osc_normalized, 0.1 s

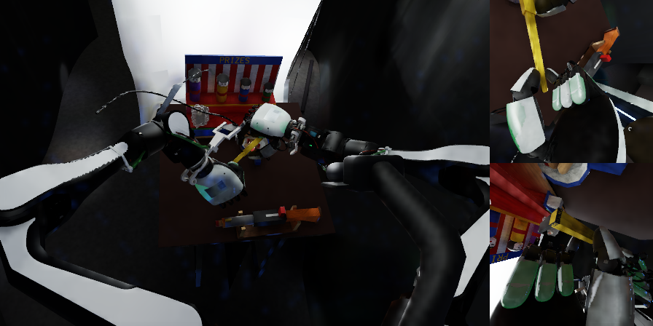R 462 -21 88, -35 74 -58, -70 -62 -36, 29, tips 45 100 69, 47 46 72, 21 76 6, 35 73 -11, 48 72 -25. L 385 53 87, 47 0 -88, -72 -57 -39, 9, tips 31 -88 70, 31 -52 72, 20 -73 13, 36 -71 1, 49 -73 -16. Camera -34 159 800, 52 -20 -83, -16 -98 13

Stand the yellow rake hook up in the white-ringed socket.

[-0.001, -0.002, 0.002, 0.000, 0.000, 0.000, 0.29, 0.000, 0.000, 0.000, 0.000, 0.000, 0.000, 0.000, 0.000, 0.000, 0.000, 0.000, 0.000, 0.000, 0.000, 0.000, 0.000, 0.000, 0.000, 0.000, 0.000, 0.000, 1.00, 0.000, 0.000, 0.000, 0.000, 0.000, 0.000, 0.000, 0.000, 0.000, 0.000, 0.000, 0.000, 0.000, 0.000, 0.000]
